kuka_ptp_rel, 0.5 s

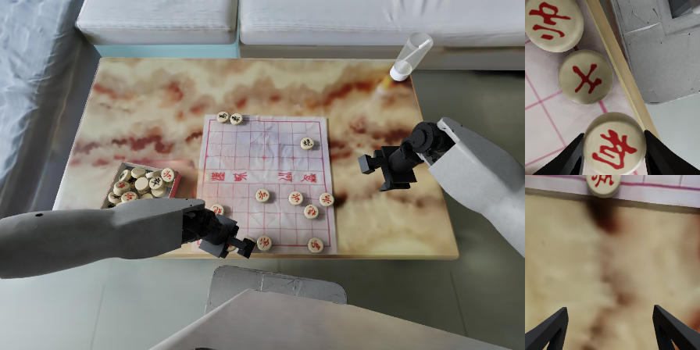R joints -26 -52 50 102 25 -25 80, 468 -225 139, -8 13 -99, 97 23 -4, 67. L joints 24 64 -81 -118 -11 31 44, 239 174 43, -9 -25 -96, -96 29 1, 45. Torso joints -485. Base. Head 8 68. Camera 154 66 822, 37 5 -93, 15 -99 0

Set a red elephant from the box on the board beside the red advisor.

R: GRIP(68.0)
L: PTP_REL {A1 -0.55, A2 -1.15, A3 -0.37, A4 2.17, A5 -0.28, A6 -0.97, A7 -0.87}
L: GRIP(40.0)
